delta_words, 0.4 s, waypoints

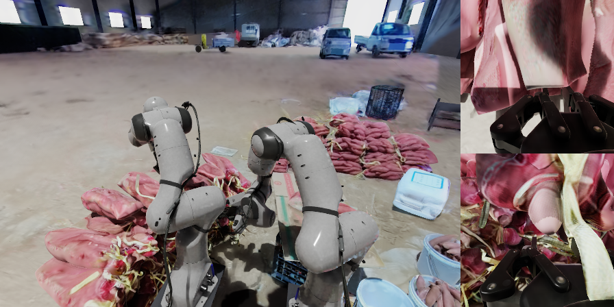R -86 825 954, -80 31 51, 59 31 74, 63. L -353 725 1133, 31 90 -29, -62 -4 -78, 32. Camera 883, 0 45 89, 100 0 0

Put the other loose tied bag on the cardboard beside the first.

R right 1 near 1 tipaway 0 open 1 L right 45 up 2 near 21 tipnear 2 tipright 4 open 1
